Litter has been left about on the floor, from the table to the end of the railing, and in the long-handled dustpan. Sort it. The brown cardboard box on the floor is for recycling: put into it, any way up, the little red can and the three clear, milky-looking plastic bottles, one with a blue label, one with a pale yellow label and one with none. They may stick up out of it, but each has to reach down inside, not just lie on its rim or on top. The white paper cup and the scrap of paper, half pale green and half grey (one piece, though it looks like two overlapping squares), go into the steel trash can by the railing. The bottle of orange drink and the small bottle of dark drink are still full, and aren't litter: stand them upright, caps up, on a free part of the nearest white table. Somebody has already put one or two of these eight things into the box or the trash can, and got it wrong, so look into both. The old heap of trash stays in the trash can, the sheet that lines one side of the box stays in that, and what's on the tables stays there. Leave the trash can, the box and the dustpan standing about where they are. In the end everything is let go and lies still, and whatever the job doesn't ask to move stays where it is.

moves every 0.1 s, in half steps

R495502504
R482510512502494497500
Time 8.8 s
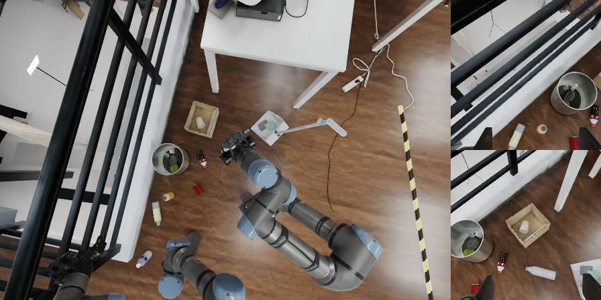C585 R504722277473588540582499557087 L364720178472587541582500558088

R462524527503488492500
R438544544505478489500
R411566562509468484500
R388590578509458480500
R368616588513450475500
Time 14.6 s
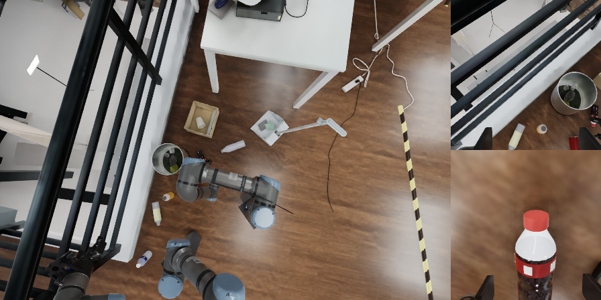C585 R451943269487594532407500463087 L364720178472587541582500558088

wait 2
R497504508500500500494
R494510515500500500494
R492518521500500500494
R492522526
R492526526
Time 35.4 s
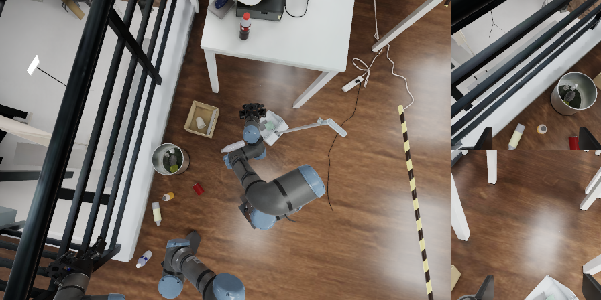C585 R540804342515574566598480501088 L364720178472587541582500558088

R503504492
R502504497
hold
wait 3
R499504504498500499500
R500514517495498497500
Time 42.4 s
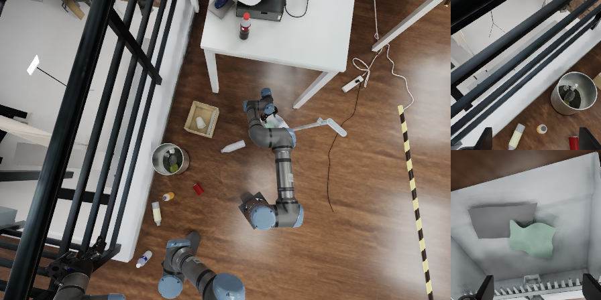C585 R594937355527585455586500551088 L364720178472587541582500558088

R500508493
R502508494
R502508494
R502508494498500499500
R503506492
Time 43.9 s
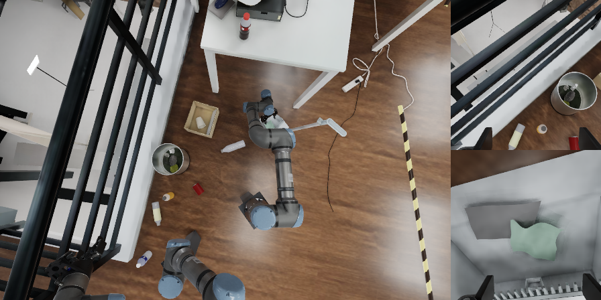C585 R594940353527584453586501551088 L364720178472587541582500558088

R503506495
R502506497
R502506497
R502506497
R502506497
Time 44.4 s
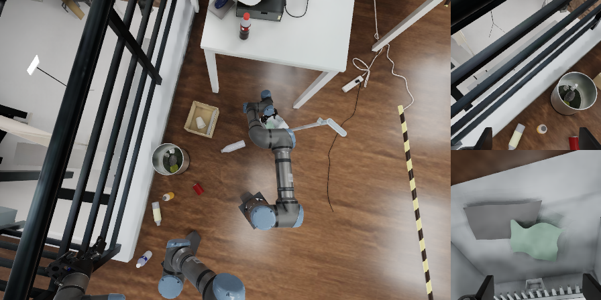C585 R594941352527584453586501551088 L364720178472587541582500558088

R502506497
R503506495
R503506495
R503506495
R505508493
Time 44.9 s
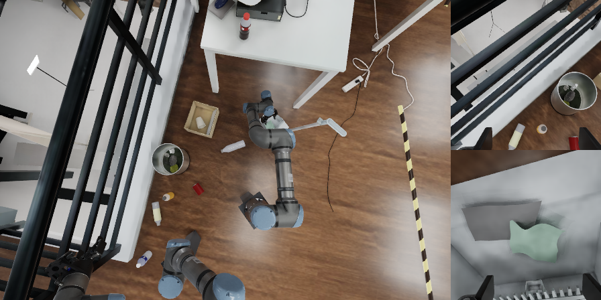C585 R595941352527584453586500551088 L364720178472587541582500558088

R505508493
R505508493
R503508495
R503508495
R503506495
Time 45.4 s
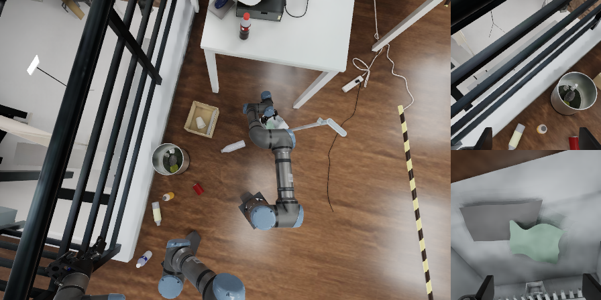C585 R595943351527584453586501551088 L364720178472587541582500558088

R503506495
R502506497
R503506495
R503508495
R503508495
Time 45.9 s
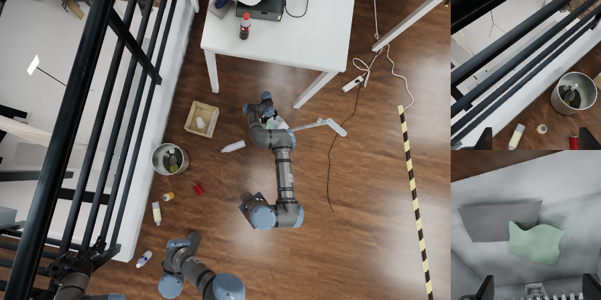C585 R595944351527584453586500551088 L364720178472587541582500558088

R505508493
R503508495
R503506495
R502504497
R502504497
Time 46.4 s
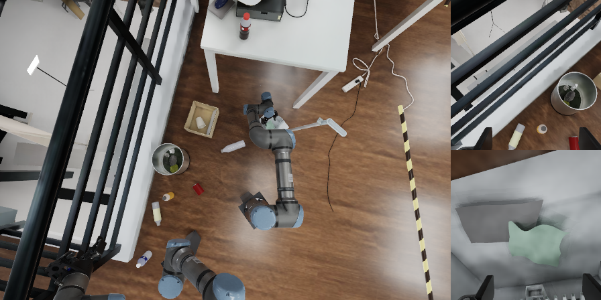C585 R596945350527584453586500551088 L364720178472587541582500558088

R503506495
R503506495
R503508495
R503508495
R503508495
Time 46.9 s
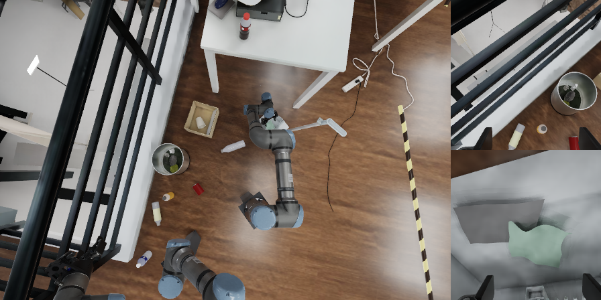C585 R596946349527584453586501551088 L364720178472587541582500558088

R502506497
R503506495
R503506495
R503506495
R505508493
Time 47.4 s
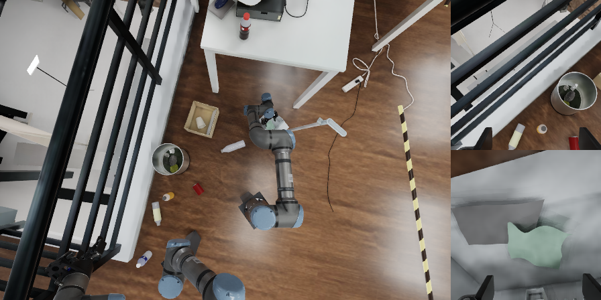C585 R596946349527584453586500551088 L364720178472587541582500558088

R505508493
R503508495
R503508495
R503506495
R502506497
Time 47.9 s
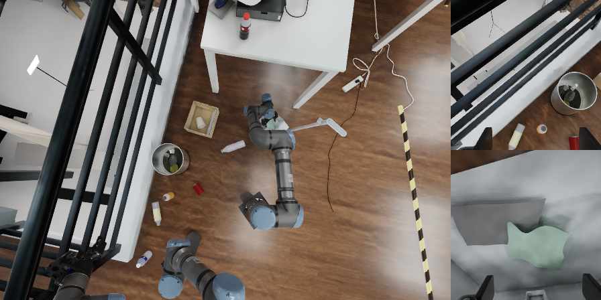C585 R597948348527584453586501551088 L364720178472587541582500558088

R502506497
R503506495
R503506495
R503506495
R503508495
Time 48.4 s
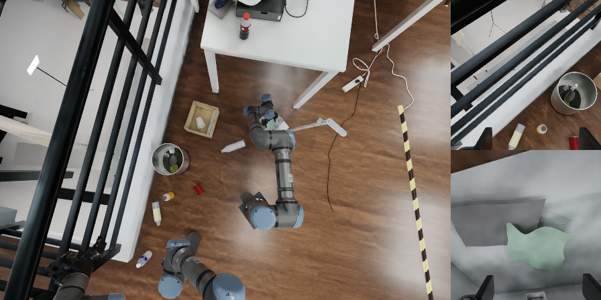C585 R597949348527584453586501551088 L364720178472587541582500558088

R503506495
R503506495
R504506498
R504506498
R504506498
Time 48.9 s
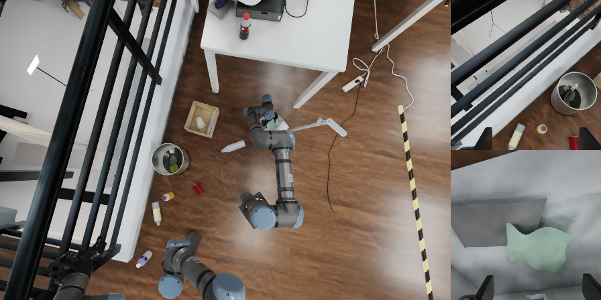C585 R597950347527584453586501551088 L364720178472587541582500558088

R504506498
R502506497
R502506497
R503506495
R503506495
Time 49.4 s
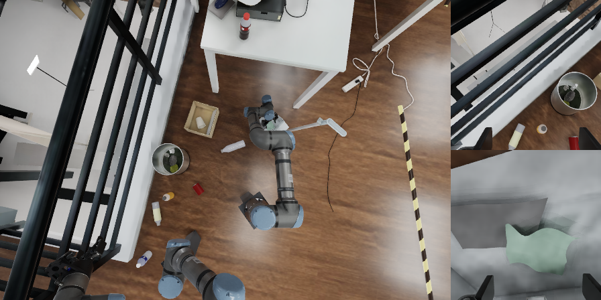C585 R598951347527584453586501551088 L364720178472587541582500558088

R503508495
R503508495
R505508493
R503508495
R504506498
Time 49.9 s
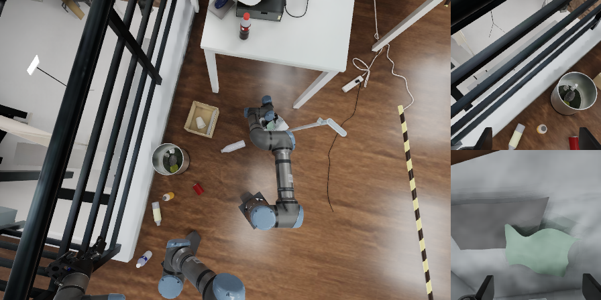C585 R598952346527584453586501551088 L364720178472587541582500558088

R504506498
R504506498
R504506498
R502506497
R502506497
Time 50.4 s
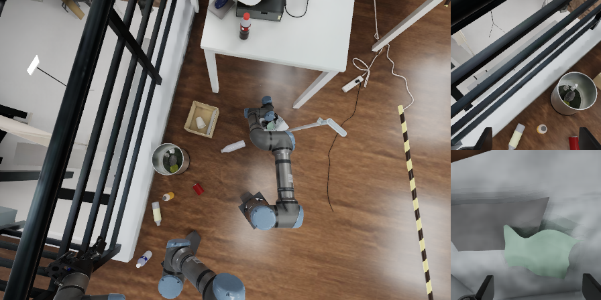C585 R598953345527584453586501551088 L364720178472587541582500558088

R503506495
R503506495
R505506496
R503506495
R503506495
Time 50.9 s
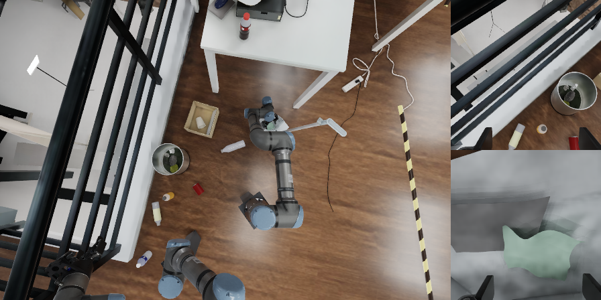C585 R599954345527584453586501551088 L364720178472587541582500558088

R502506497
R502506497
R504506498
R504506498
R504506498
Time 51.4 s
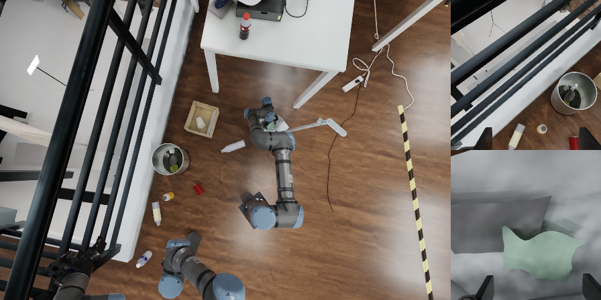C585 R599955344527584453586501551088 L364720178472587541582500558088

R504506498
R502506497
R503506495
R503508495
R503508495
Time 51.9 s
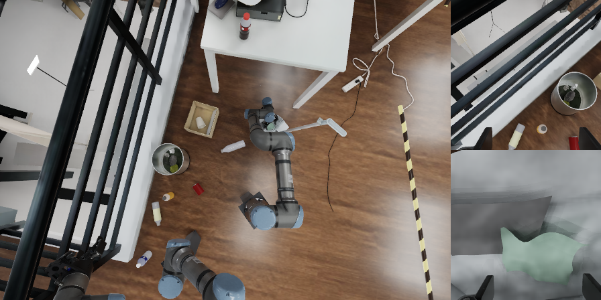C585 R599956344527584453586501551088 L364720178472587541582500558088

R503508495
R503508495
R504506498
R504506498
R504506498
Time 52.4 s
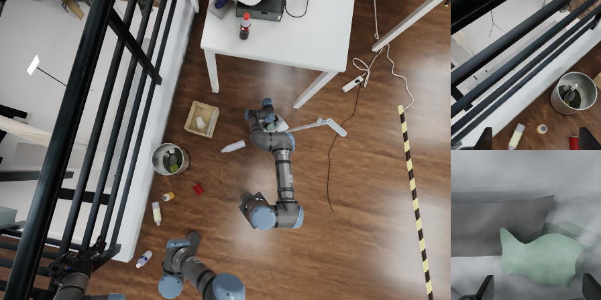C585 R600957343527584453586501551088 L364720178472587541582500558088

R504506498
R504506498
R502506497
R502506497
R502506497
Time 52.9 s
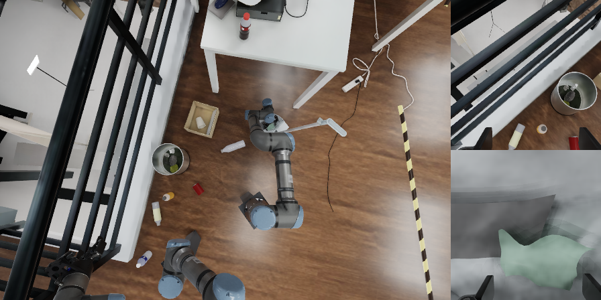C585 R600958342527584453586501551088 L364720178472587541582500558088

R504506498
R504506498
R504506498
R504504498
R504504498
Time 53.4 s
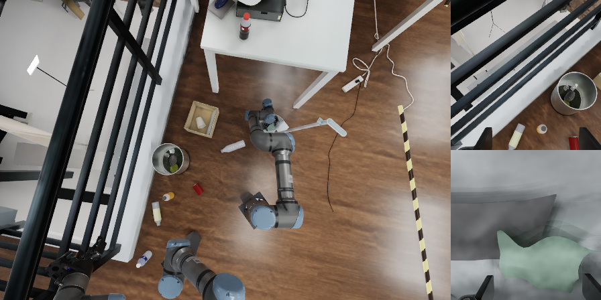C585 R600959342527584453586501551088 L364720178472587541582500558088

R503506499
R501504498
R500506500
R500506500
R500506500
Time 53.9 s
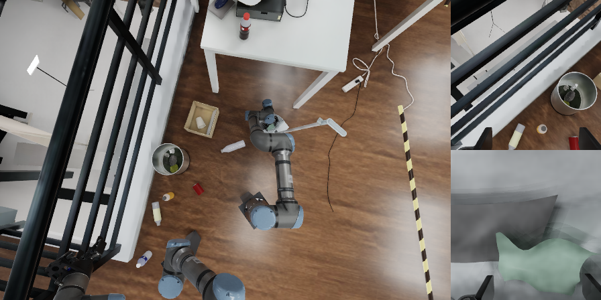C585 R601960342527584453586501551088 L364720178472587541582500558088

R502506501
R500506500
R500508500
R500506500
R500506500
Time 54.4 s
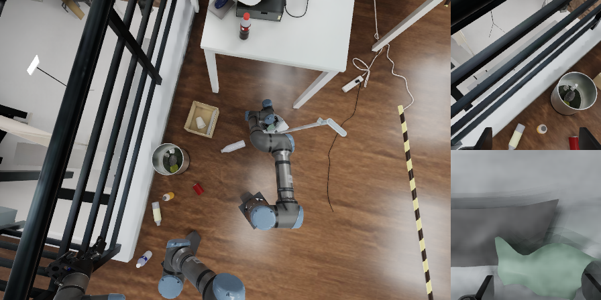C585 R601961342527584453586501551088 L364720178472587541582500558088

R500506500
R500506500
R500500500
hold
R498498499
R499496497
R499494497
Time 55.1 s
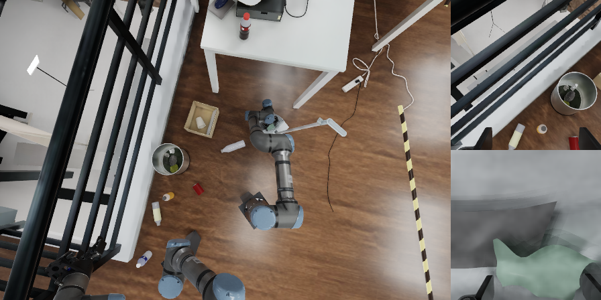C585 R601961342527584453586500551088 L364720178472587541582500558088

R499492497
R498490499
R499490502
R499492504
R499492504
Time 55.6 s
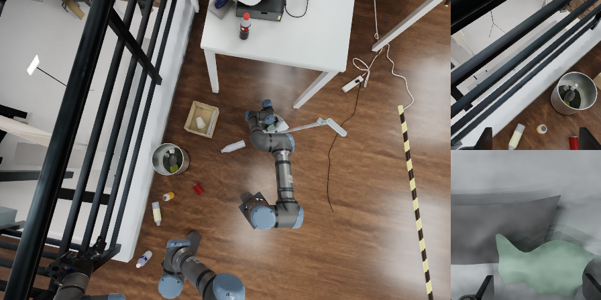C585 R601960341527584453586501551088 L364720178472587541582500558088

R499494504
R499496504
R499496504
hold
hold
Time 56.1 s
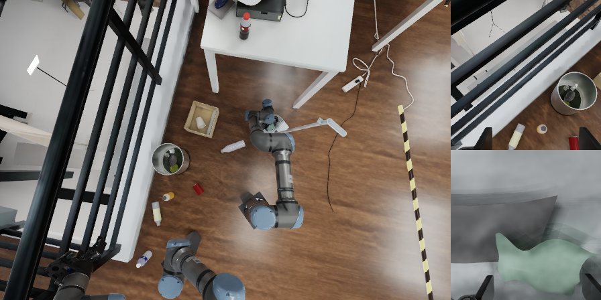C585 R601960342527584453586500551088 L364720178472587541582500558088

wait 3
R499496502
R497492505
R497492505500500500460
R498494503500500500460
R499496502500500500460
hold
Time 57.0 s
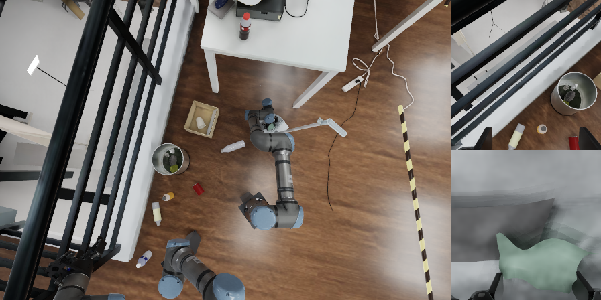C585 R600959343528584454586500551064 L364720178472587541582500558088

R499500497500500500460
R499502497500500500460
R499504494499500502460
R499504494499500502460
R499504494499500502460
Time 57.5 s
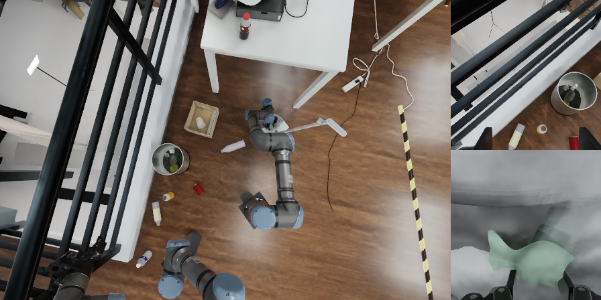C585 R600958343528584454586500551045 L364720178472587541582500558088

R499504494500500500460
R501502496500500500460
R501502496
R501502496
R501502496
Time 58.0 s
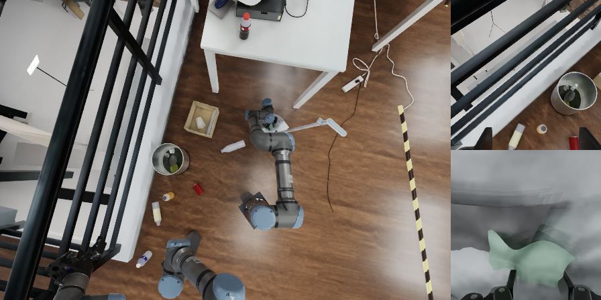C585 R600958343527584454586500551045 L364720178472587541582500558088

R501502496
R501504496
R501504496
R501504496
R501504496
R501504496
R501504496
R501502496
R501504496
R501500496498500499540
R501496496498500499540
R501496496498500499540
R499496497500500500540
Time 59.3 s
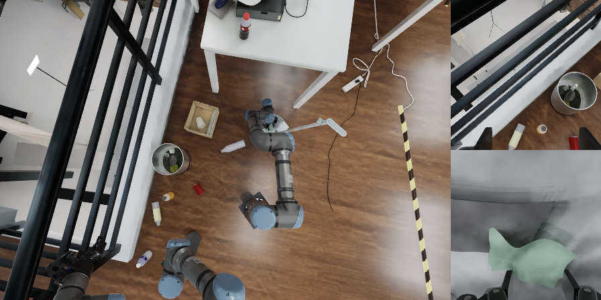C585 R600958342528584453586500551061 L364720178472587541582500558088

R501496498500500500534
R502496501500500500519
hold
hold
hold
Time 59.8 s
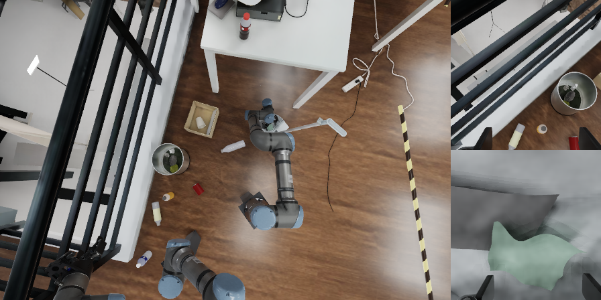C585 R600958342528584453586500551087 L364720178472587541582500558088

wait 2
R496486509
R491474516
R487462522500500500460
R483454525500500500460
R482466509496500499460
R481478492492500497490
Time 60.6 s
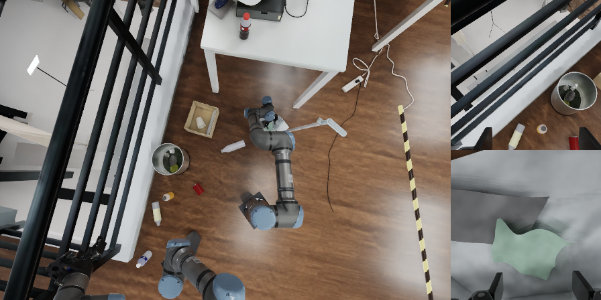C585 R599952345528584453586500551064 L364720178472587541582500558088

R483490476489500495460
R484498467486500493460
R485502463485500490460
R485504458485500490460
R485508455485500490467
